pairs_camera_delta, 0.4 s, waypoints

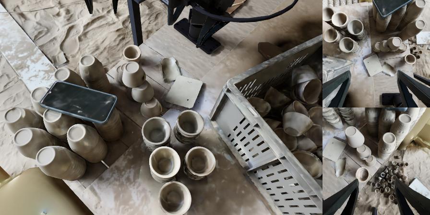R -164 -278 565, 1 91 42, -100 2 -2, 65. L 53 -164 425, -35 67 66, -67 -67 32, 83. Camera 574, 0 -45 -89

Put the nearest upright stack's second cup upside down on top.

done
